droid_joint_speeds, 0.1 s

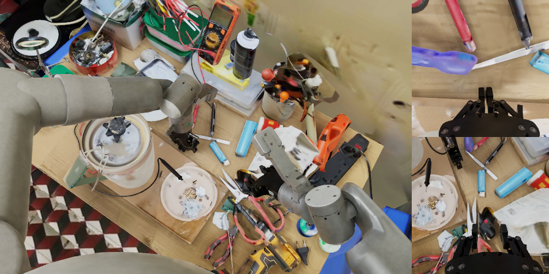R joints 58 31 -84 -97 61 44 0, 415 59 140, 26 58 -77, 91 -42 0, 33. L joints -67 43 100 -71 -136 49 45, 421 278 12, -4 0 -100, 1 -100 0, 3. Camera 126 11 937, 35 23 -91, 55 -84 0

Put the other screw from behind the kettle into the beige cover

[0.00, 0.00, 0.00, 0.00, 0.00, 0.00, 0.00, 0.53, -0.18, 0.10, -0.02, -0.23, -0.31, 0.03, 0.32, 0.99]
